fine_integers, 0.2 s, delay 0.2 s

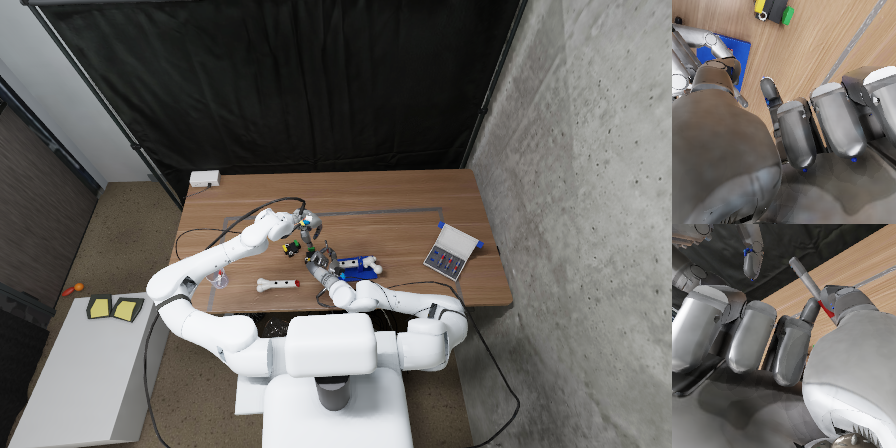R 467 12 196, 97 -25 3, -25 -94 22, 5, tips -55 -157 227, -54 -168 228, -30 -144 134, -9 -147 131, 10 -154 122. L 474 69 252, -13 13 -98, 92 -35 -16, 24, tips -60 151 223, -60 186 225, -30 153 127, -9 155 123, 10 161 115. Camera -190 -2 1392, 54 -2 -84, -5 -100 -1
46723,1246,19562,19816,-350,19790,470,-5505,-15671,22670,-5394,-16835,22810,-2980,-14420,13401,-924,-14706,13068,986,-15358,12250,47364,6897,25226,-24407,-16796,463,2368,-6001,15125,22260,-5969,18592,22451,-2995,15325,12726,-899,15458,12338,1028,16061,11518

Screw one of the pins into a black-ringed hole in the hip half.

46265,3906,19896,19397,-422,20477,171,-5514,-15656,22679,-5423,-16911,22844,-2980,-14419,13402,-924,-14707,13068,986,-15358,12250,47202,6509,26494,-23728,-17697,634,2298,-6002,15124,22260,-5969,18593,22452,-2995,15325,12726,-899,15459,12338,1028,16061,11518
